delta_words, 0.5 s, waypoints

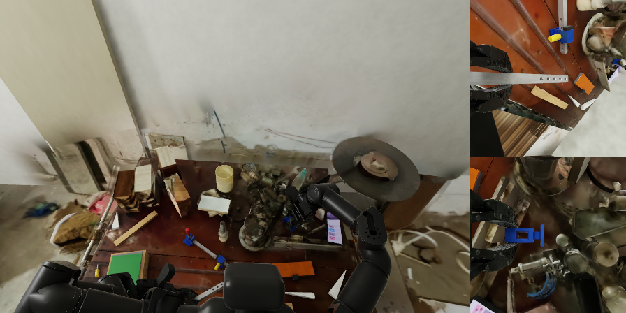R 307 1146 569, -4 99 10, 93 0 36, 26. L -144 1127 238, 76 65 7, 43 -41 -80, 20. Camera 1226, 1 74 68, 100 -1 0

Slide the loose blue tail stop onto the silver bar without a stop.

R left 24 up 80 near 18 ccw 1 tipleft 10 close 26 L right 1 up 1 near 2 tipaway 0 close 20
